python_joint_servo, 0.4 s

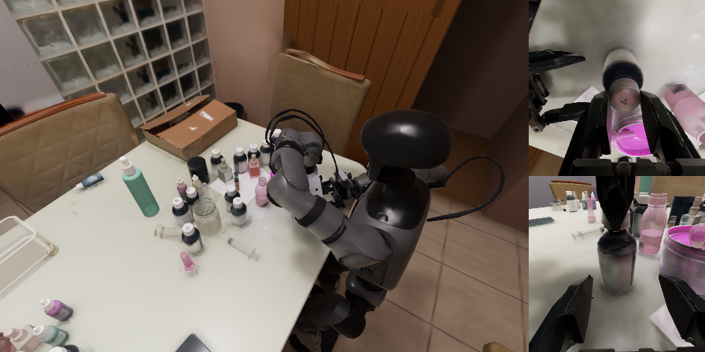R joints 24 -48 18 -50 26 2 11, 179 -44 51, 63 76 -14, 77 -64 1, 63. L joints -130 32 -100 13 -13 -72 -67, 208 0 99, -1 1 -100, 72 69 0, 27. Camera 22 442 654, 41 -57 -72, -81 -59 0
right.servo_j([0.418, -0.837, 0.318, -0.865, 0.452, 0.029, 0.196])
right.gripper.move(0.063)
left.servo_j([-2.269, 0.564, -1.746, 0.220, -0.222, -1.265, -1.164])
left.gripper.move(0.027)

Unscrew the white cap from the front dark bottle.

right.servo_j([0.426, -0.837, 0.333, -0.874, 0.450, 0.029, 0.186])
right.gripper.move(0.064)
left.servo_j([-2.258, 0.555, -1.730, 0.207, -0.203, -1.255, -1.156])
left.gripper.move(0.000)
